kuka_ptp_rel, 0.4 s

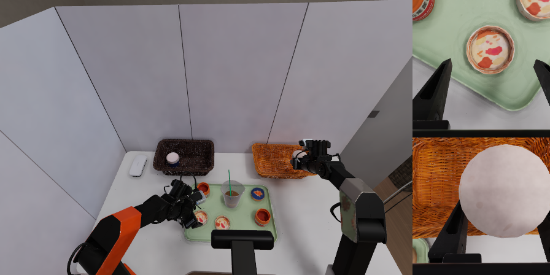R joints 0 112 -89 21 1 -1, 490 -329 136, 69 1 -72, 2 -100 1, 60. L joints -32 93 -53 19 -13 25, 257 130 69, 25 -44 -86, -86 -51 1, 84. Camera -76 57 858, 70 4 -71, 4 -100 -2

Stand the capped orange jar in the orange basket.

R: PTP_REL {A1 -0.23, A2 8.21, A3 -6.59, A4 -1.82, A5 -0.34, A6 0.30}
R: GRIP(48.8)
L: GRIP(83.6)
